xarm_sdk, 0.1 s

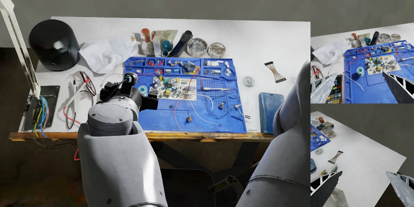R 247 -382 199, 71 36 -60, 46 -89 1, 79. L 272 414 205, 74 -28 -62, -39 -92 -5, 79. Camera -69 440 762, 45 -11 -89, -23 -97 0
right.set_servo_cartesian([247.3, -381.5, 198.7, 178.6, -53.2, 28.6])
right.set_gripper_position(814)
left.set_servo_cartesian([272.3, 414.1, 204.5, -175.1, -51.7, -27.0])
left.set_gripper_position(813)

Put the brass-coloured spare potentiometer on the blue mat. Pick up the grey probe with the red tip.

right.set_servo_cartesian([234.1, -341.0, 172.7, 177.0, -47.6, 41.7])
right.set_gripper_position(682)
left.set_servo_cartesian([302.9, 444.5, 181.0, -169.9, -42.9, -32.8])
left.set_gripper_position(649)
